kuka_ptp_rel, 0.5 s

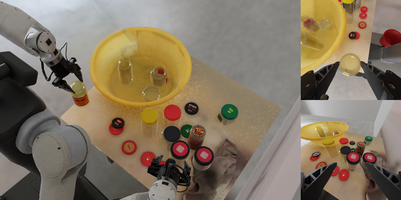R joints -129 -76 149 -122 6 28 72, 250 -401 198, 74 31 -60, 39 -92 1, 82. L joints 128 45 -101 -133 -79 16 -10, 281 129 181, 9 -40 -91, -97 -22 1, 61. Camera -98 -571 1248, 41 32 -85, 62 -79 0

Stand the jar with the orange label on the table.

L: PTP_REL {A1 9.06, A2 -5.97, A3 -3.29, A4 1.00, A5 7.07, A6 2.74, A7 3.52}
L: GRIP(20.3)
